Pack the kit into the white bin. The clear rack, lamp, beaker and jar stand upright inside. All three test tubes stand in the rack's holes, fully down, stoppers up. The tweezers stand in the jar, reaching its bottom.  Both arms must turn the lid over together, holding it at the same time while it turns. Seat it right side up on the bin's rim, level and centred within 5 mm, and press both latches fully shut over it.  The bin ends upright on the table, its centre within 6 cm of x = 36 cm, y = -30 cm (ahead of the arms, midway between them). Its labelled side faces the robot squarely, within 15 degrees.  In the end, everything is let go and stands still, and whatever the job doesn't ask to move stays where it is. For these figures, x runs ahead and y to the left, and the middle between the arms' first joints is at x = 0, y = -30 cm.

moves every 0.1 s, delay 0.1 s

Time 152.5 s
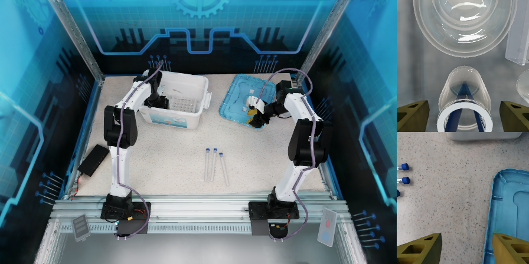C560 R557706387430570515517495598041 L451722415499598520600503494058

hold
hold
hold
hold
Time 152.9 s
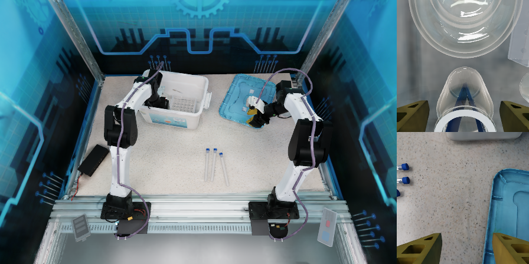C560 R557706387430570515517495598041 L451723415499598520600503494058

hold
R498499500499508499486 L498487491496500501500
R496498501499515498486 L496474483492500502500
R497498501499514498492 L496473484493500501500
R493491499501518497500 L498463490497500500500
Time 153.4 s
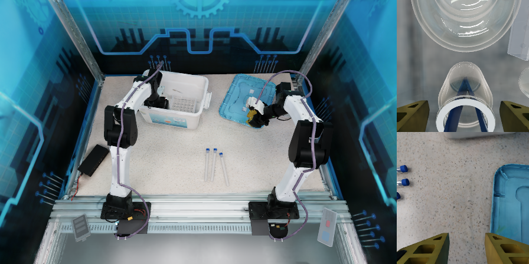C560 R557707385431571518524499597027 L450720414498598518600503494058

R490489497502522496500 L499460493500501500500
R492492496502519497500 L500464495
R491489497502520497500 L503456501507501498500
R492490500503522498500 L504451503511502497500
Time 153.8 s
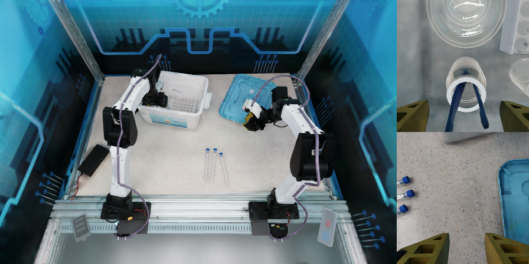C560 R553705380436572526538500592027 L450714414498598518600503494058

R491494495502522498500 L504447504513502497500
R490492495503522499500 L505434500518503496500
R491490498504523499500 L505427496521503495500
R491491498504524499500 L506426492523503495500
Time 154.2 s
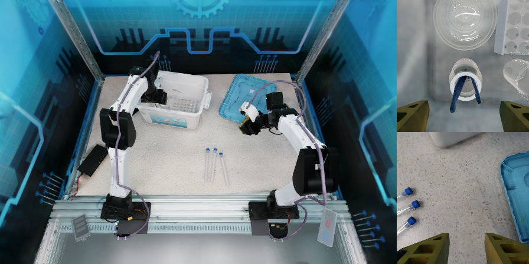C560 R549705375442574535553501585027 L450705414499597525600502493058

R491491498505524500500 L506431487523504495500
R492491499505525500500 L506438482523504495500
R493491499506525501500 L505442478522504496500
R496490504506521501500 L506451486519504496500
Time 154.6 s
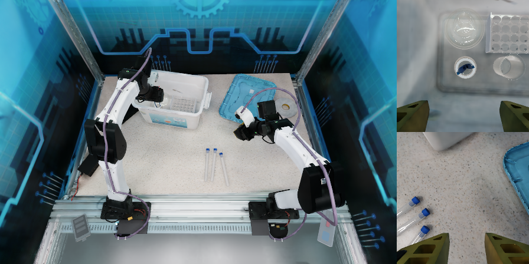C560 R544704369450575543567502574027 L449690407502591541600501491058

R496491503506522501500 L506457482521504496500
R495492502506524502500 L506467474523505496500
R492493497507524502500 L505472466522505496500
R493494497507525503500 L505476470524505495500
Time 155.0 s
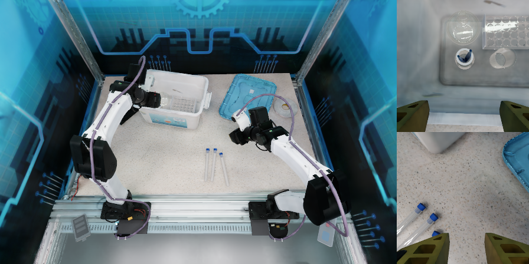C560 R539705364457576549577503563027 L448685396505586551599501489058

R494495498508527503500 L506482478526505494500
R496496500508528503500 L506493479523505495500
R497499498508530502500 L506500482517505496500
R499500498509532502500 L506500487513504497500
